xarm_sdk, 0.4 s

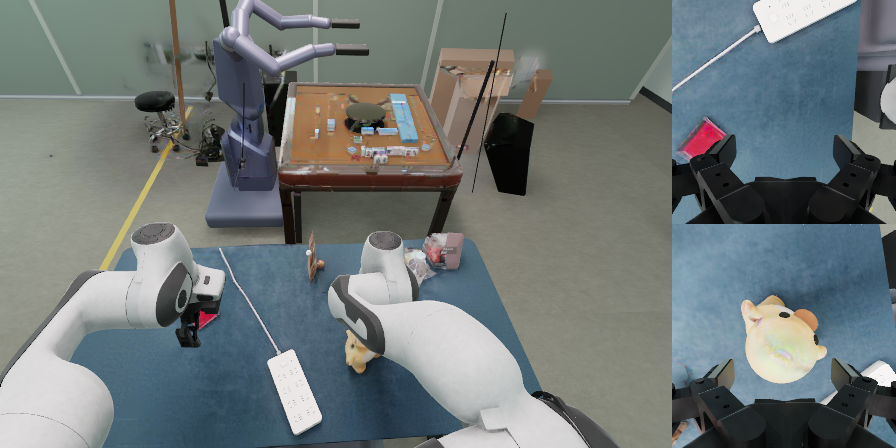R 391 -178 221, 0 0 -100, -97 25 0, 85. L 326 245 308, -1 -1 -100, -100 0 1, 85. Camera -89 -42 1081, 70 -4 -71, -3 -100 4
right.set_servo_cartesian([391.5, -178.3, 221.2, -179.9, -0.2, -104.7])
right.set_gripper_position(849)
left.set_servo_cartesian([326.4, 245.4, 307.6, 179.6, -0.4, -89.7])
left.set_gripper_position(850)

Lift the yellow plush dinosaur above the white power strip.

right.set_servo_cartesian([391.2, -179.6, 172.1, -180.0, -0.2, -104.7])
